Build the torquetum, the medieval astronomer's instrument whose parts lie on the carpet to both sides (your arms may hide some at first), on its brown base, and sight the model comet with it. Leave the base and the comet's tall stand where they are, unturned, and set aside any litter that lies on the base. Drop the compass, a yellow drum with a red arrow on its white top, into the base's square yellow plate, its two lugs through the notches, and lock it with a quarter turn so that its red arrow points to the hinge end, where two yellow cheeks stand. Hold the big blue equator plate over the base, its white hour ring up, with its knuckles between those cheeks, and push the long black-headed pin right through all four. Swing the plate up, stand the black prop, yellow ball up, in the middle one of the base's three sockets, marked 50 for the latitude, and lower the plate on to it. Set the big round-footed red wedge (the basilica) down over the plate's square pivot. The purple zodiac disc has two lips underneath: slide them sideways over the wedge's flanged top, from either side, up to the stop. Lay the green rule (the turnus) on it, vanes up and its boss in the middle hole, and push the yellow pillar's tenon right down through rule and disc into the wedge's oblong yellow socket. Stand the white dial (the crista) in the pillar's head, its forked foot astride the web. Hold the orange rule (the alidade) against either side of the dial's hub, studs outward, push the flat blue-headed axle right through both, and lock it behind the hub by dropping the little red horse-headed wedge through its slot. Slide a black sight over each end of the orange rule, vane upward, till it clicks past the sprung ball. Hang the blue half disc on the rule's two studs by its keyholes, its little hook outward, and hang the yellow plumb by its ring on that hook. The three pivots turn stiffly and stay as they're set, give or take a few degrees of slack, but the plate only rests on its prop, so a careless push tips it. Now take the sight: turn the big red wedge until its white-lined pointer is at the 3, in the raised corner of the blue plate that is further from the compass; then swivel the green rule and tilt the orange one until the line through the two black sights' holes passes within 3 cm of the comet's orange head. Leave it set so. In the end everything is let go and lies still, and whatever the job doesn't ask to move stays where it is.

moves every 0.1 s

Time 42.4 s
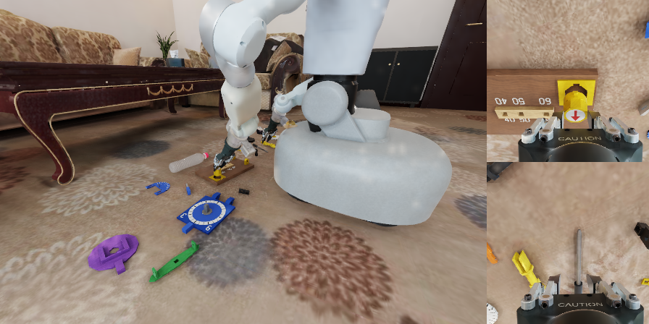C524 R536606566474586543415501448038e635498539 L469604462457581539432500426034e495484363

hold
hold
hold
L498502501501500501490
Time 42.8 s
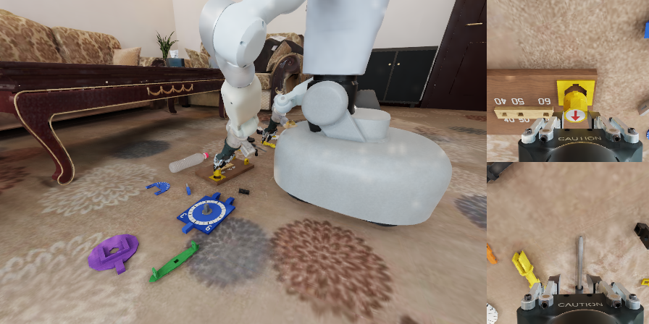C524 R536606566474587543415501448038e635498539 L468604462457581539433500426034e495484364

L497504501
L500507500
L502507501
L503504501
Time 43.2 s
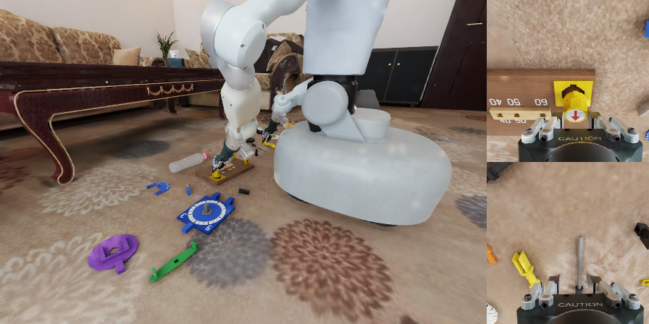C524 R536606566474587543415501448038e635498539 L467606462456581540433500426034e496484364

L503502501
L503501500
L503501500
L503501501
L503501501
L502501501
hold
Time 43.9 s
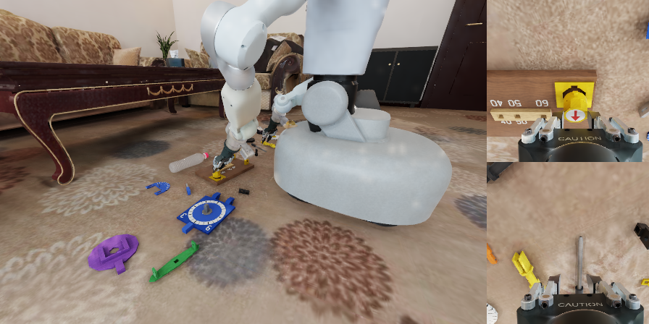C524 R536606566474587543415501448038e635498539 L468606462456581540433500426034e496485364

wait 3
L501502500
L502504500
L501505499
L500505499
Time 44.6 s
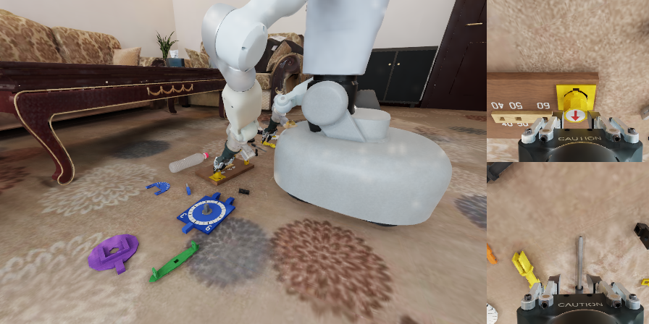C524 R536606566474587543415501448038e635498539 L468607462456580540433500426034e496485365

L500500500
L500500500
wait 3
L499499501
L498499501500501501490
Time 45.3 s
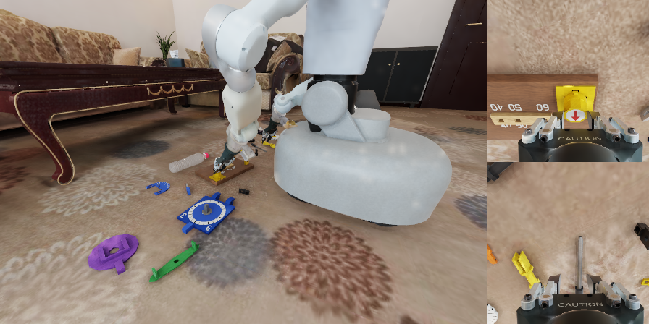C524 R536606566474587543415501448038e635498539 L468608462456581540432500426034e496486365

L498499501
L498499501
L498499501
L499499501
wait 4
L498501501
L497503502
L498505502
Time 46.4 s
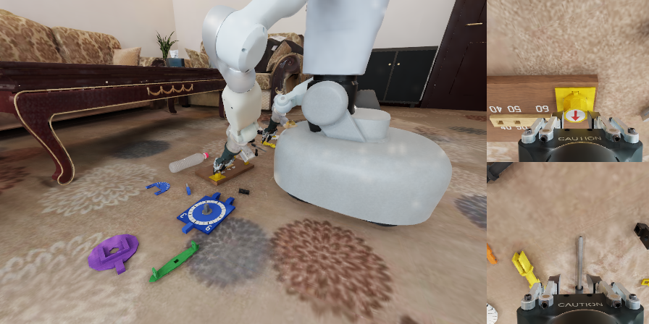C524 R536606566474587543415501448038e635498539 L468609462456580540432499427034e496486366

L500500500
L500500500
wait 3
L500503500
L500506500500501501490
